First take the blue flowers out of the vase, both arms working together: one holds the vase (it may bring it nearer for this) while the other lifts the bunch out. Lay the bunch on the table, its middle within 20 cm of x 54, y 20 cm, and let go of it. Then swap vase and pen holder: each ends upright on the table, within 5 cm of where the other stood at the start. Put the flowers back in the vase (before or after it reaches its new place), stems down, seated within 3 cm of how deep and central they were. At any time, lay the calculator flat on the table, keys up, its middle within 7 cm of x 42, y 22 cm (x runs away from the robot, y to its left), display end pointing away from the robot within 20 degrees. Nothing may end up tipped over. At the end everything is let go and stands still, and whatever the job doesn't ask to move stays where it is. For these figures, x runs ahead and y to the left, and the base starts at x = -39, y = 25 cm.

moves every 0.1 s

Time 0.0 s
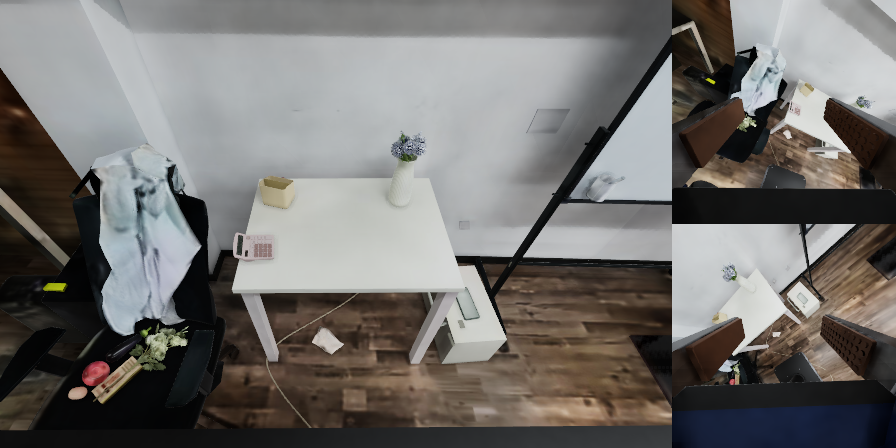C547 R626564311497582557579538451075 L367566325497564576588466532076 E500547

B505499499
B510498499
B514497498
B518497498
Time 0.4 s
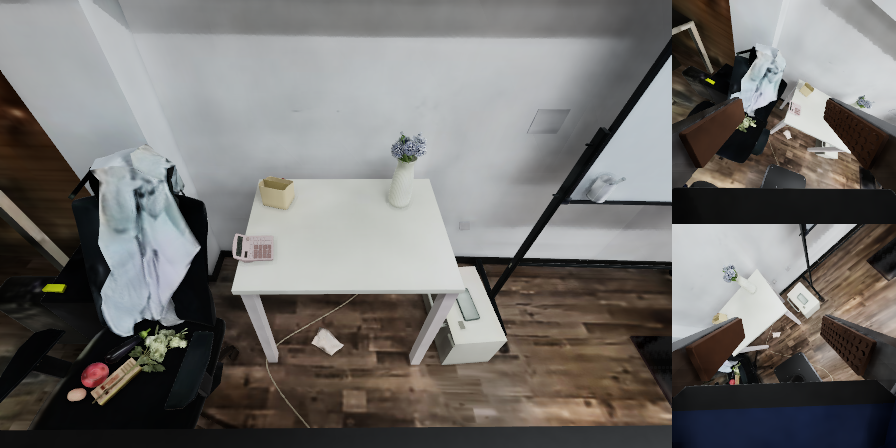C547 R622563312497582557579538451075 L364565326497564576588466532076 E500547

B519496498
B519496498
B520496498
B520496498
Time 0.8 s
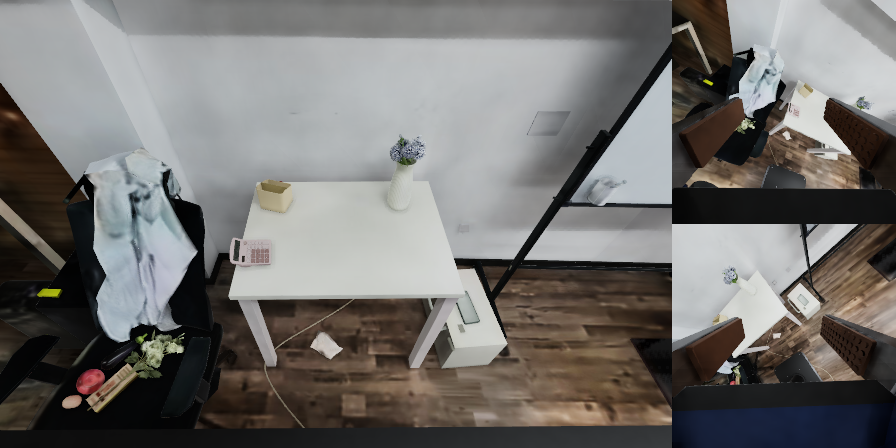C547 R625563310497582557578538450075 L366565325498564576588466532076 E500547

B520496498
B520496497
B519496497
B519496497
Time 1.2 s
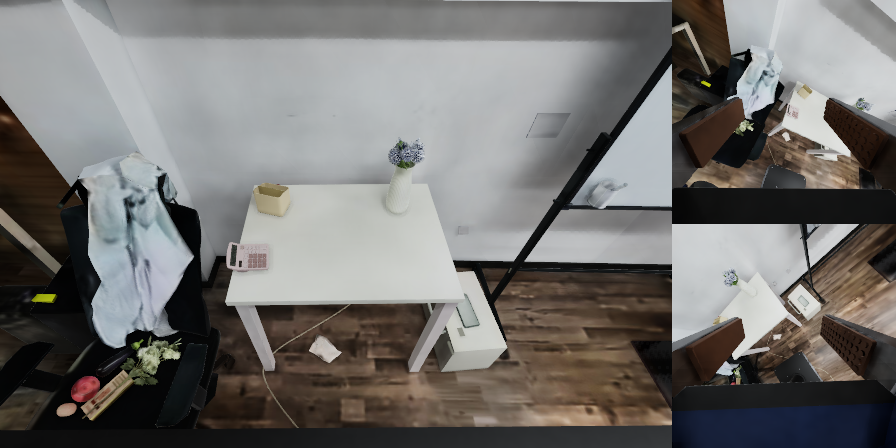C547 R626565310497582557578538450075 L367567325497564576588466532076 E500547

B519496497
B519496498
B520496498
B520496498
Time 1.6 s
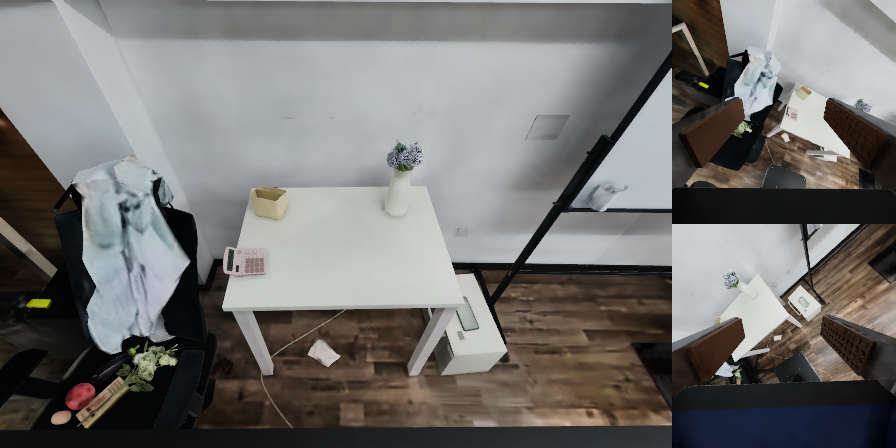C547 R626565310497582557578538450075 L368567327498564576589466531076 E500547

B520496498
B520496497
B519496497
B519496497
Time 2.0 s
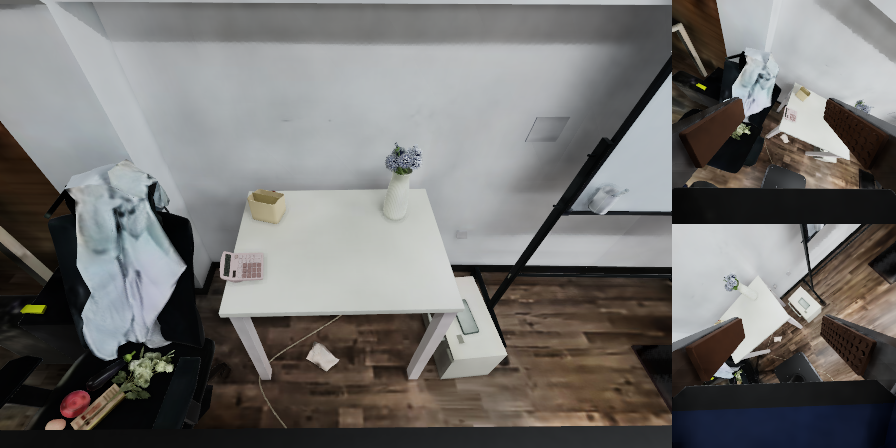C547 R625563311497582557578538450075 L367565327498564576588466532076 E500547

B519496498
B519495498
B520495498
B520495497
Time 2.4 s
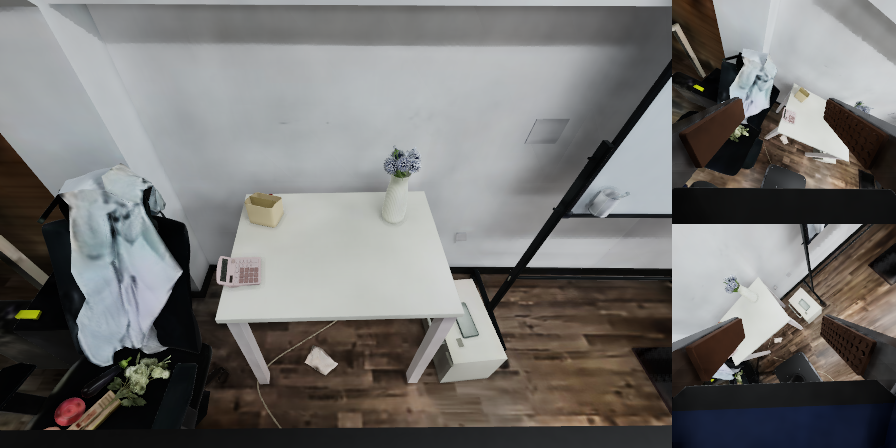C547 R628565312497582557578538450075 L370567329498564576589466531076 E500547

B520496497
B520496497
B520496498
B519496498
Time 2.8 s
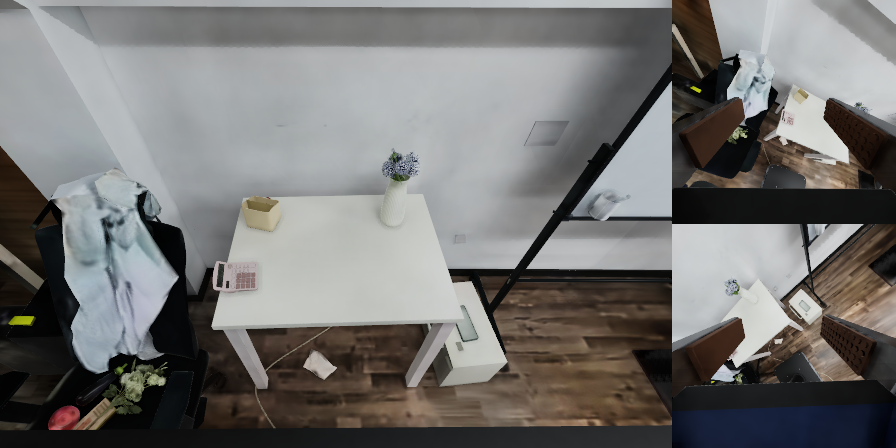C547 R627564309497582557578538450075 L369566326498564576588466531076 E500547

B519496498
B519496497
B519496497
B520496497
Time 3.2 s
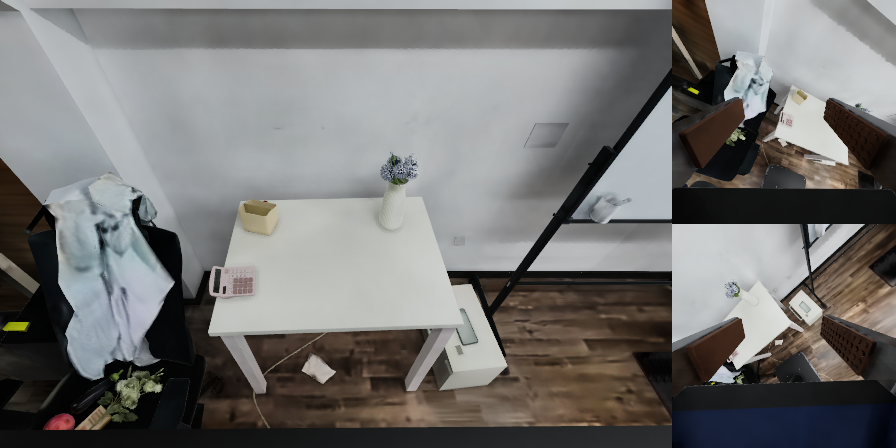C547 R624563311496582557579538451075 L365565325497564576588466533076 E500547

B520496498
B520496498
B520496498
B519496497
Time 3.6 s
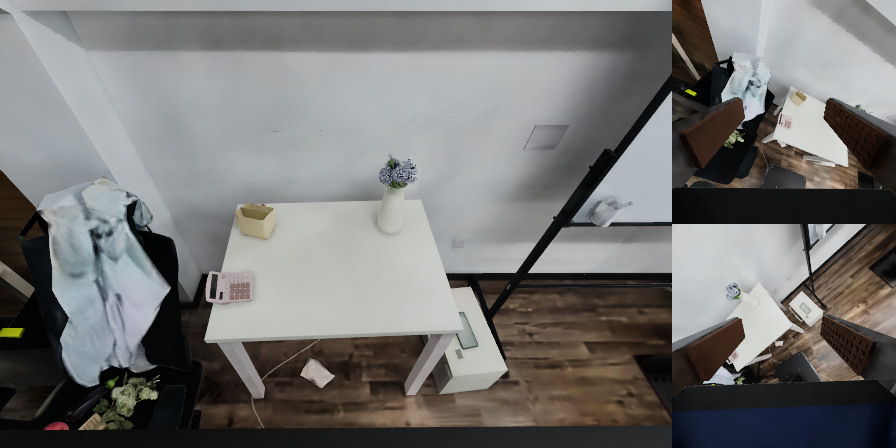C547 R626562312497582557578538450075 L367564328498564576588466531076 E500547

B519496497
B519496497
B520496498
B520496498
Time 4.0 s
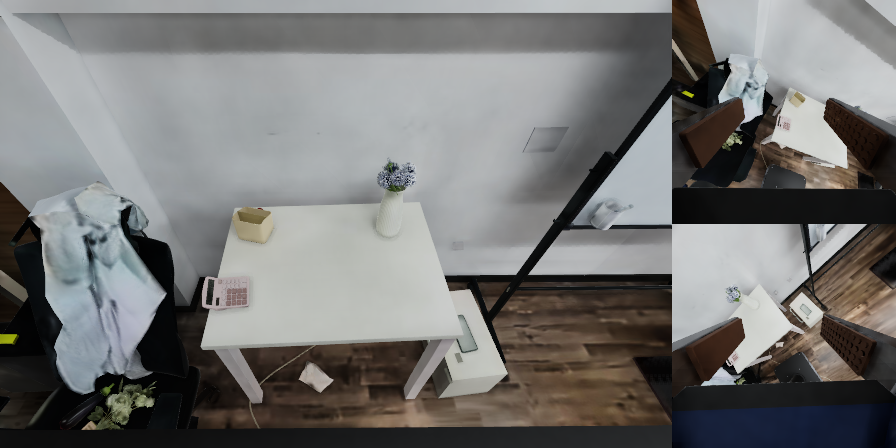C547 R626564315497582557578538451075 L368566329497564576588466532076 E500547

B520496498
B520496497
B519496497
B519496497
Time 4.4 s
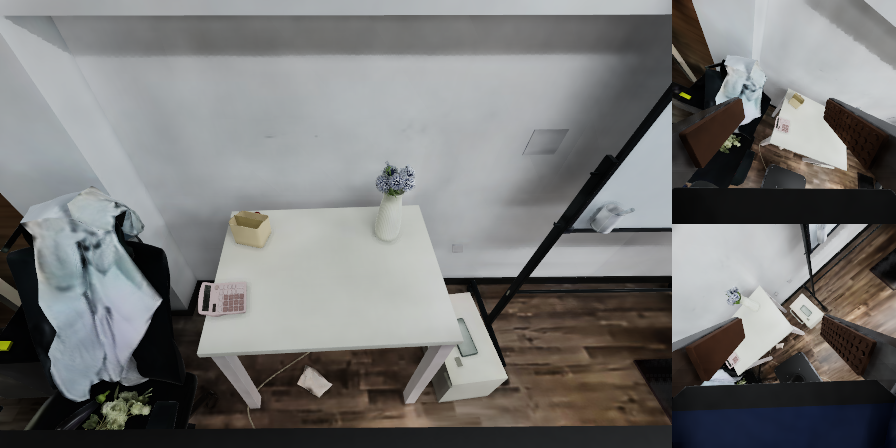C546 R627561310497582557578538450075 L369563328498564576589466531076 E500547

B519496497
B519496498
B520496498
B520496498
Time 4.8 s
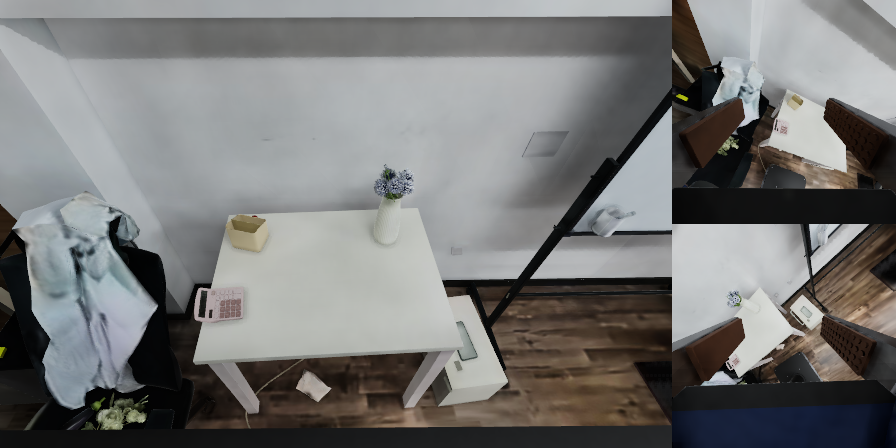C547 R627562309497582557578538450075 L369564325498564576589466531076 E500547

B520495498
B520495498
B519496497
B519496497
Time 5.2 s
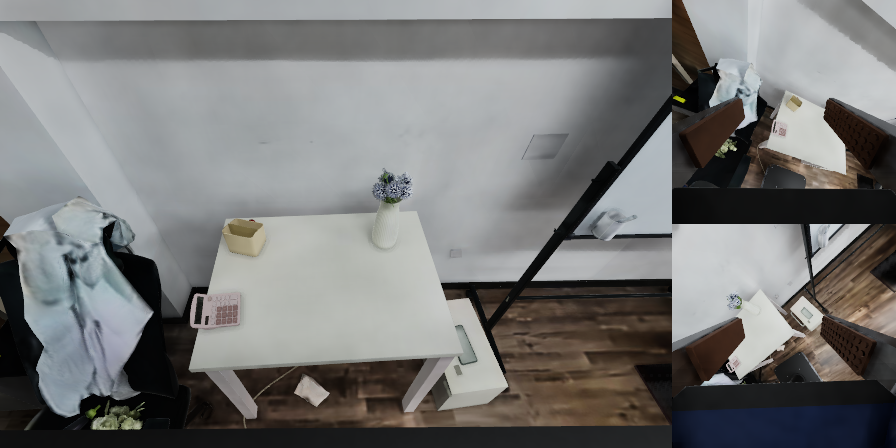C547 R624563306497582557578538450075 L366565322498564576588466531076 E500547

B519496497
B520496497
B520496498
B520496498
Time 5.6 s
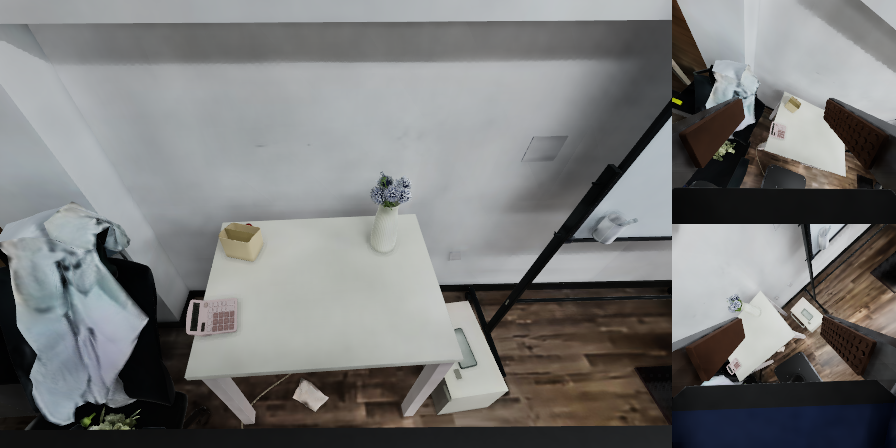C547 R625564310497582557578538450075 L367566328498564576589466531076 E500547

B520496498
B520496497
B519496497
B519496497
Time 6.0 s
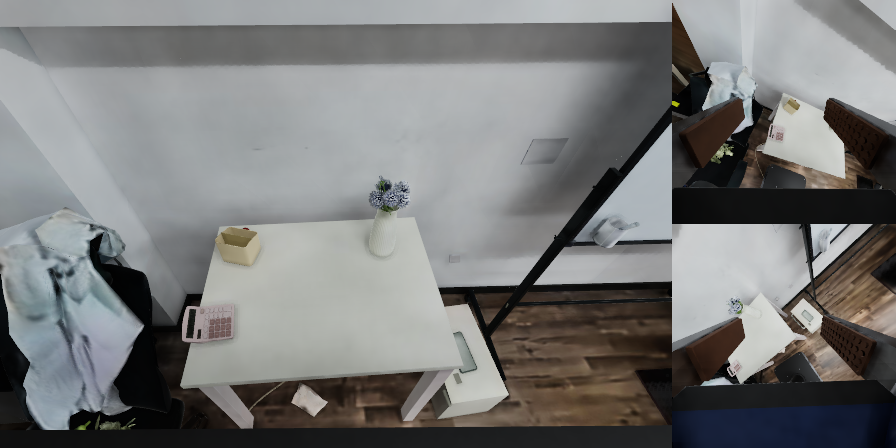C546 R626563311497582557578538450075 L367565327498564576588466532076 E500547

B519496498
B519496498
B520496498
B520496498
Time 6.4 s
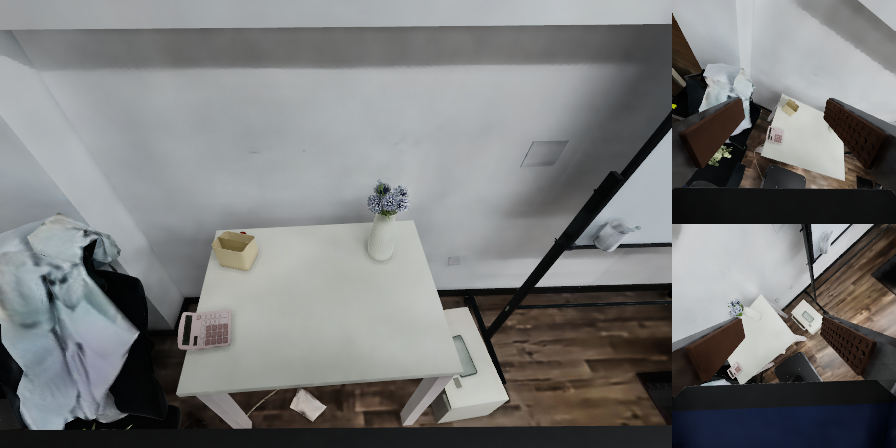C546 R626564308497582557578538450075 L368566326498564576589466531076 E500547

B520496497
B520496497
B520496497
B519496498
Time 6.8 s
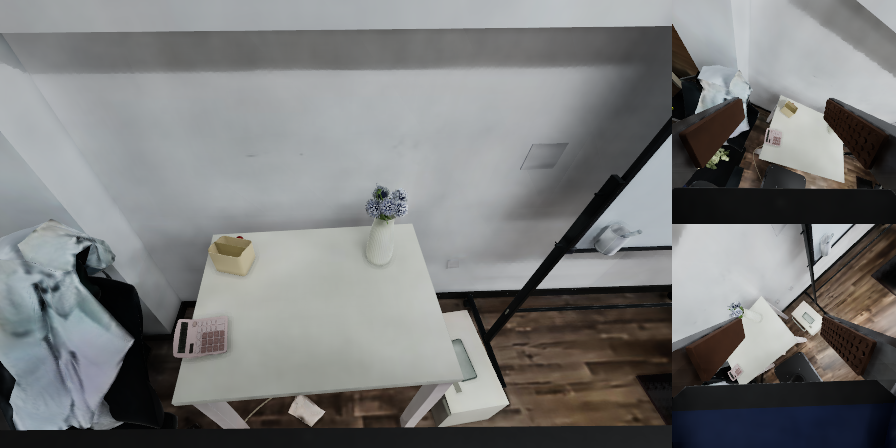C546 R626562313497582557578538450075 L368564330498564576588466532076 E500547

B519496498
B519496498
B520496498
B520496497
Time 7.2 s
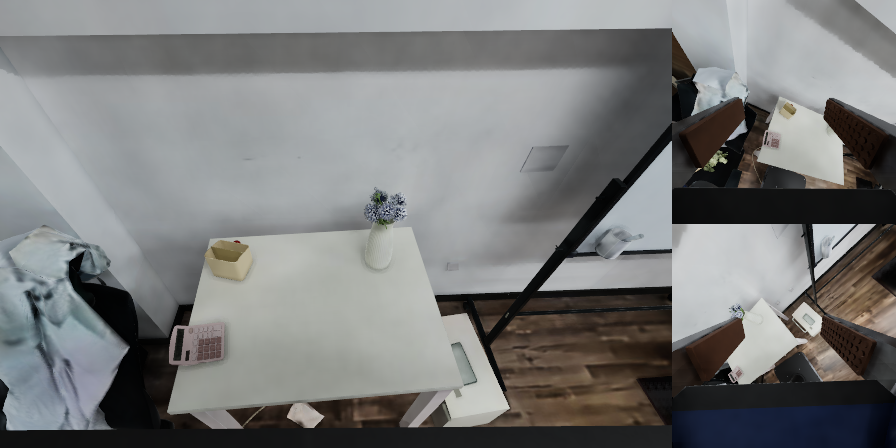C547 R627568312497582557578538450075 L368570327497564576588466532076 E500547

B520496497
B520496497
B519496498
B519496498
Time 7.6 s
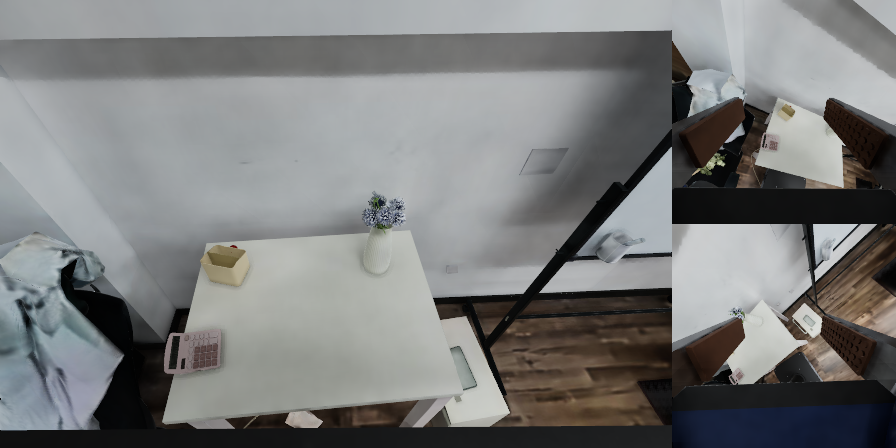C546 R626558310497582557578538450075 L367560325498564576588466532076 E500547

B519496498
B519496498
B520496497
B520496497
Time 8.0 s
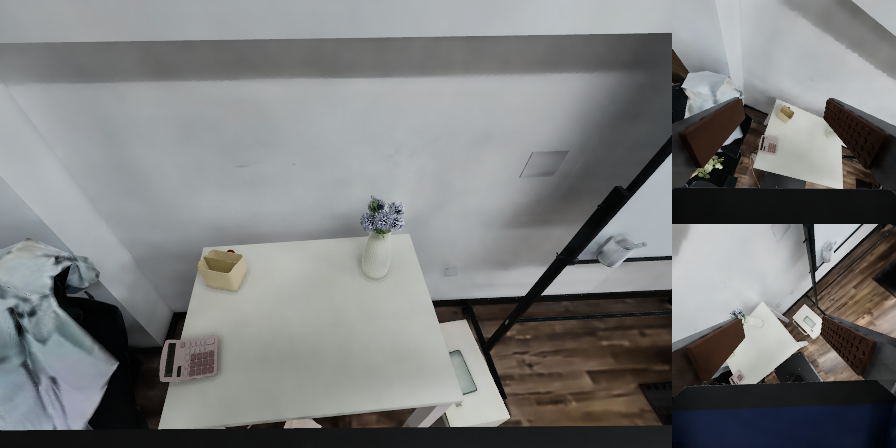C547 R625563311497582557578538450075 L367565327498564576588466532076 E500547

B520496497
B520496498
B519496498
B519496498
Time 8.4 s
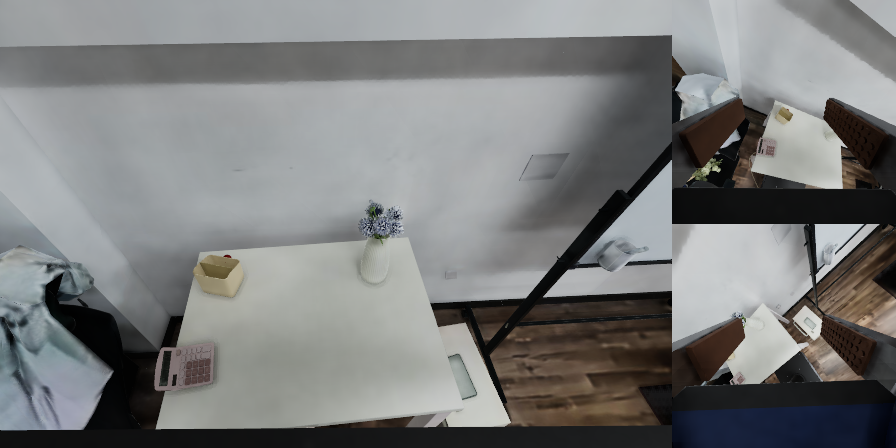C546 R628565308497582557578538450075 L370567324498564576588466531076 E500547

B519496498
B520496497
B520496497
B520496497
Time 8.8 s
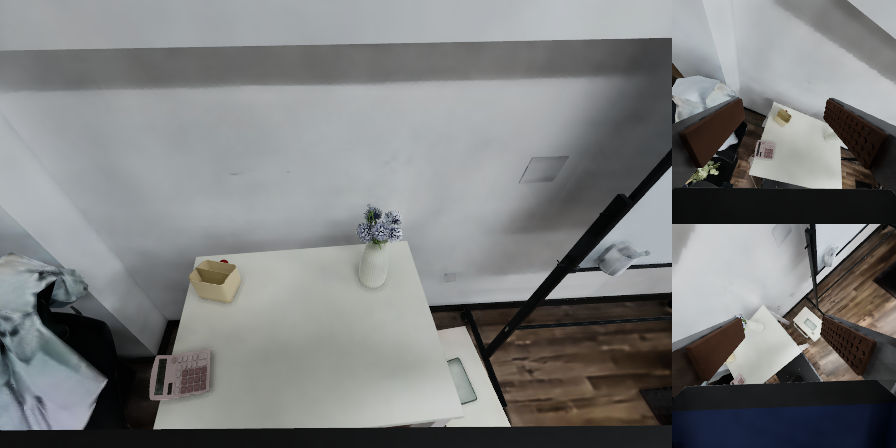C547 R626565310497582557578538450075 L368567327498564576588466532076 E500547

B520496498
B519496498
B515496498
B510497499
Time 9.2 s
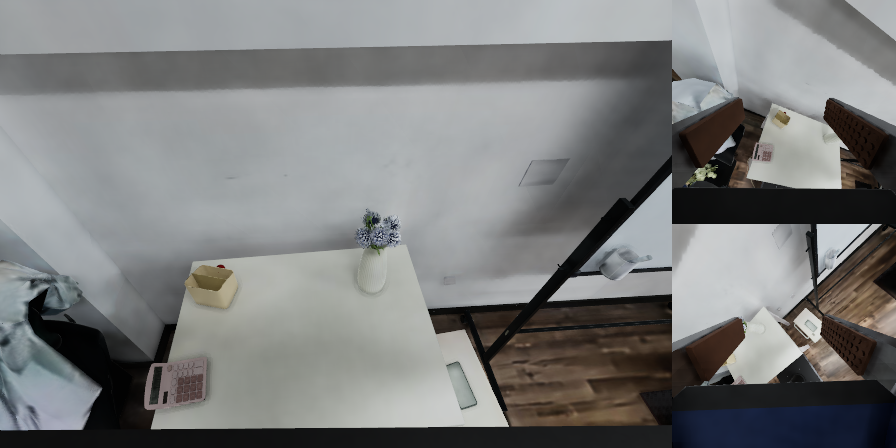C547 R626568307497582557578538450075 L368570323498564576588466531076 E500547

B505498499
hold
hold
hold
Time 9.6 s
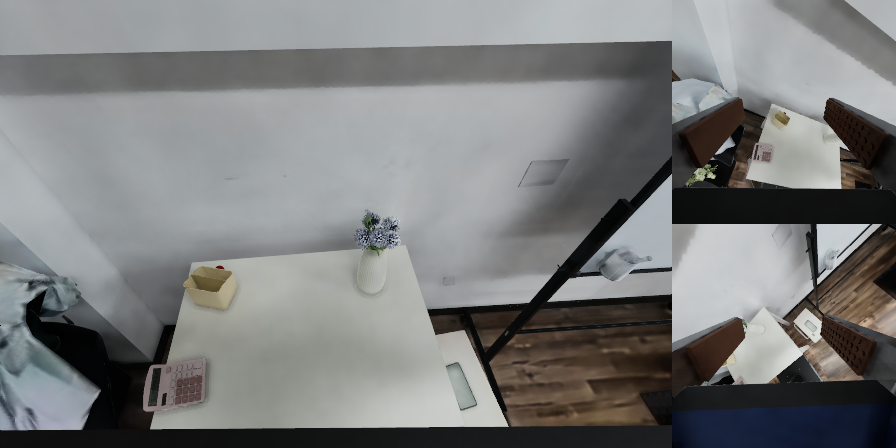C547 R628564309497582557578538450075 L369566325498564576588466532076 E500547

R497504503498501503500 L503502505500501498462
R495509506496501507500 L506504510499501497462
R495511506495501508500 L505507510498501497472
R494511506495502508500 L505508509498502497491
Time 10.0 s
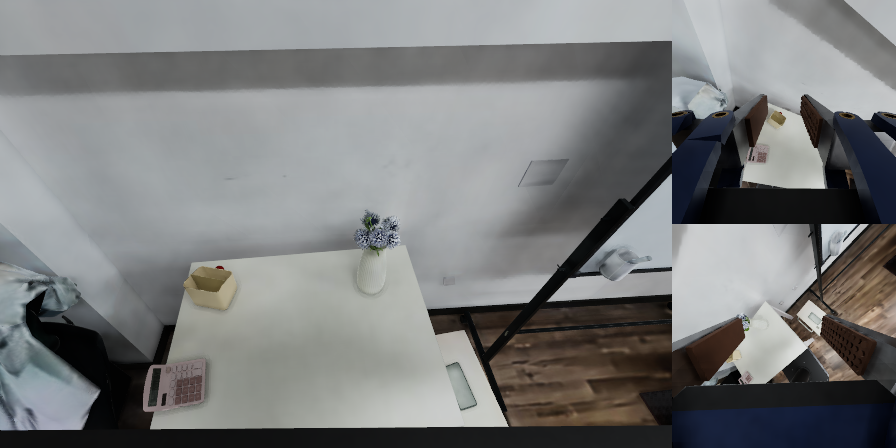C547 R625568312490584553574542447075 L372567330502564577588462530035 E500547

R494511506495502507500 L505508509498501496500
R495511506495502507500 L505508509497501496500
R495511506495502508500 L505509509497500495500
R495511506495502508500 L505510508497499493500
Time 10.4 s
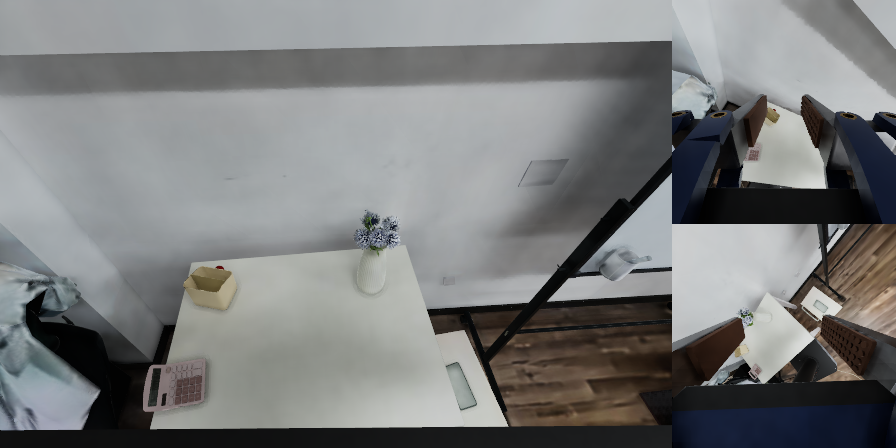C547 R623572315482586548567546442075 L374570334508566575585456530036 E500547

R495512506494502507500 L505511508497498493500
R495512506494501507500 L504511508497498493500
R495511505495501507500 L504511507497498492500
R495511505495502508500 L504511507497497492500
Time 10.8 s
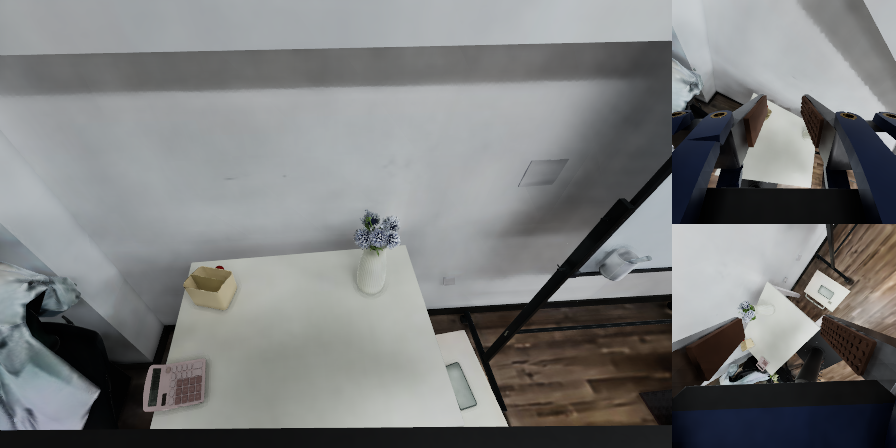C547 R620576318473587542561549438075 L377573339513566574578447534036 E500547

R495511506495502508500 L504513507496496490500
R495511506495502507500 L504513507495494488500
R496512505494502507500 L502514505494493489500
R495512505494502507500 L504513506495495489500
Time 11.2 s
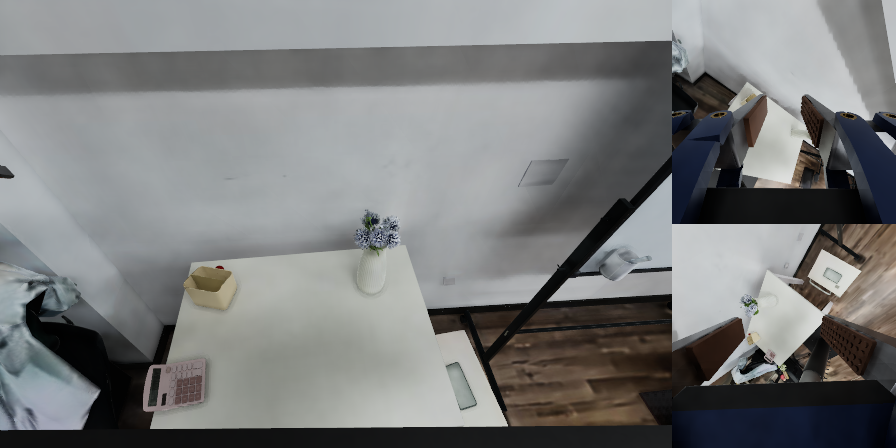C547 R617581321464586536553551433075 L379578342519567572564436542036 E500547

R495512505495502507500 L503513505495493487500
R496511505495501507500 L501514503494491487500
R496511506494502508500 L502513503494491487500
R495512506494502507500 L502513503493490486500
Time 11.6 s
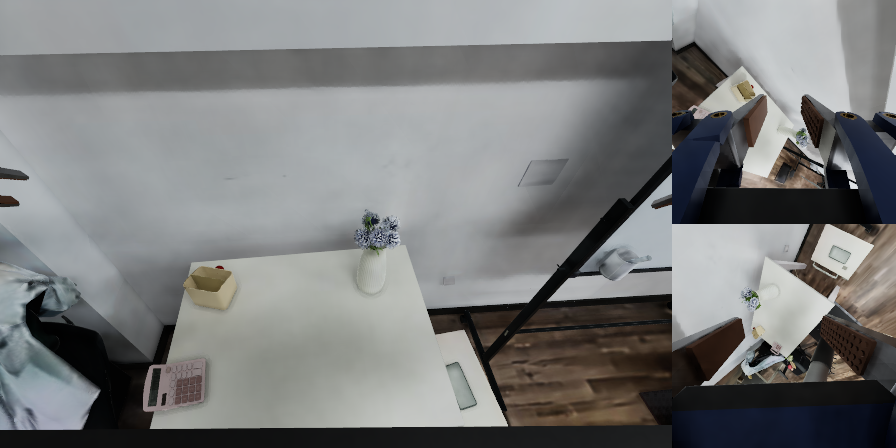C547 R615585323455584532547552429075 L380582344524567570547429552036 E500547

R495512505495501507500 L502512503493490485500
R495512505495501507500 L502511503494490486500
R495512506494502507500 L502512502493490486500
R495511506494502508500 L503512502493490486500
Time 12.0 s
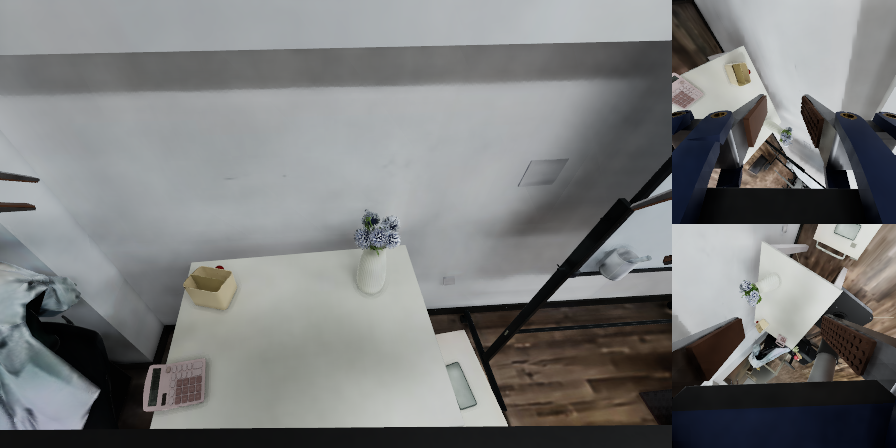C547 R612590327446580527539552424075 L381586346529568568519427565036 E500547

R495511505495502508500 L502512502493489486500
R495512505495502507500 L501512501493489486500
R495512505494501507500 L501512501492490486500
R495512506494501507500 L501512501492490487500
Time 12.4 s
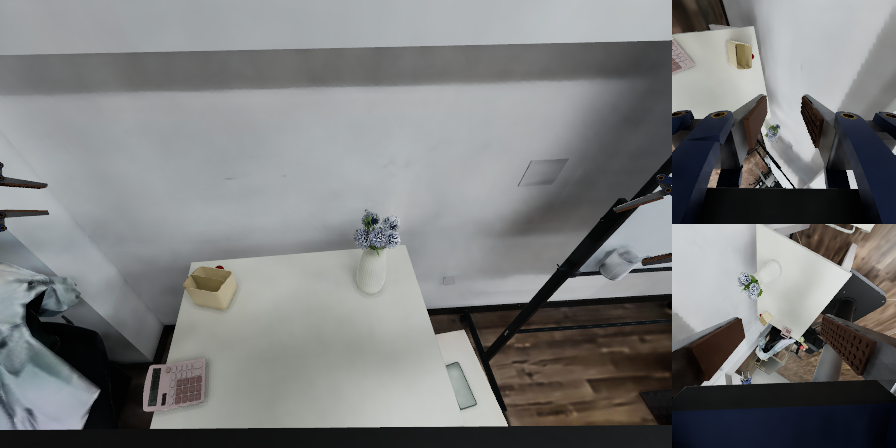C547 R609594329437575522532550420075 L382590347533568566492433574036 E500547

R495512506494502507500 L502510501493490487500
R494511506495502507500 L502510501493489486500
R494511506495501507500 L501511501492490487500
R494511506495501508500 L502512501492490487500
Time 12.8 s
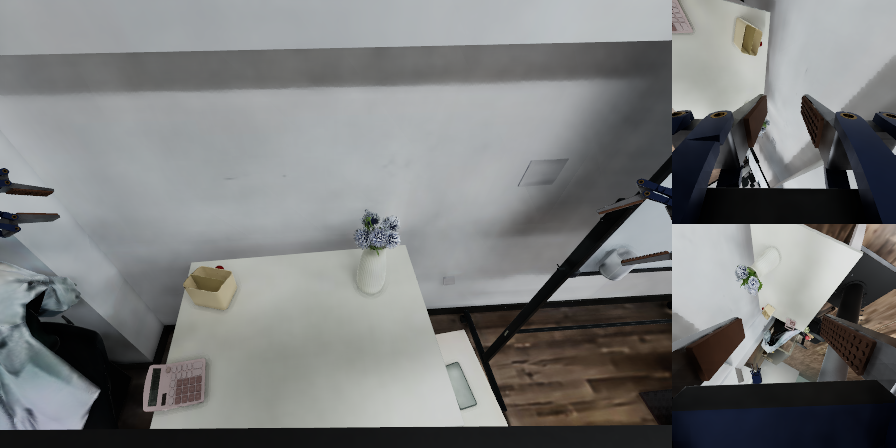C547 R606598332430568519524548416075 L383594348536568564467445577036 E500547

R495511506495502508500 L502512501492490486500
R495511505495502507500 L501514500492490487500
R494512506494501507500 L501515500491490487500
R494512506494501507500 L501515500491490487500
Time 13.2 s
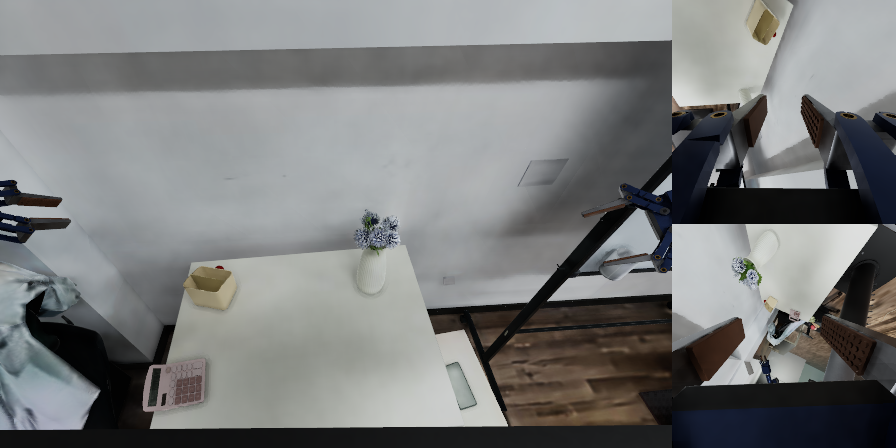C547 R604602335423561515517544412075 L384600349540567562446463576036 E500547

R494511506495501507500 L501514501492490487500
R494511507495502508500 L502515500491490486500
R494511507495502508500 L501515499492492488500
R494511506495501507500 L501515499493494490500
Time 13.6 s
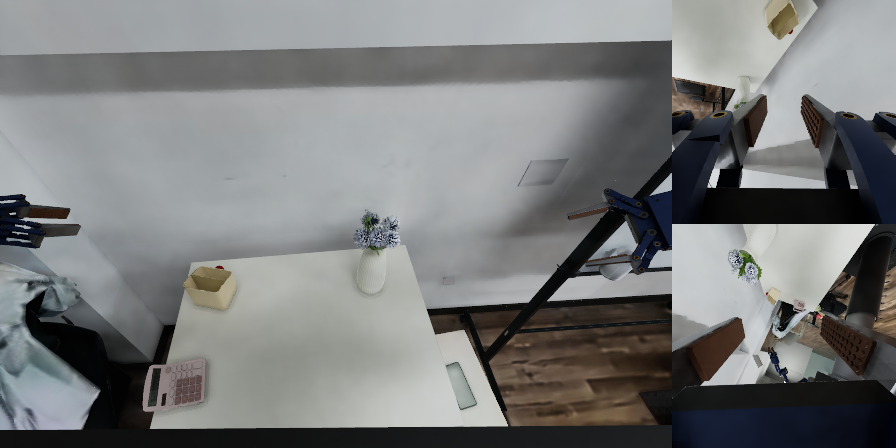C547 R602606338417554514511540409075 L384605349544566560432481571036 E500547

R494511506495501507500 L501515498492494491500
R493511506495501508500 L501515498492494491500
R494511506495502508500 L501514499493494491500
R494511507495502508500 L500515499493494491500
